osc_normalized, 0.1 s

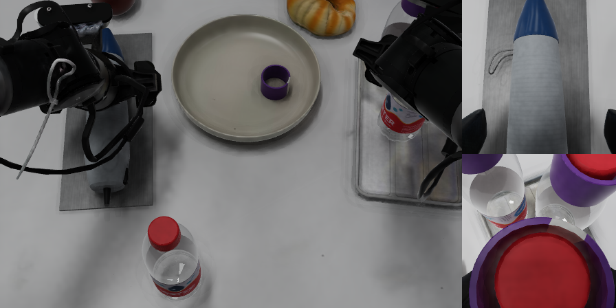R 442 -193 133, 54 -23 -81, -38 -93 1, 56. L 405 189 68, 45 10 -89, 23 -97 1, 87. Camera 30 -34 688, 45 7 -89, 16 -99 0

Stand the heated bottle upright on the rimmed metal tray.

[-0.006, -0.003, -0.024, -0.001, 0.011, -0.004, 0.31, 0.001, -0.001, 0.069, 0.000, -0.005, -0.002, -0.76]
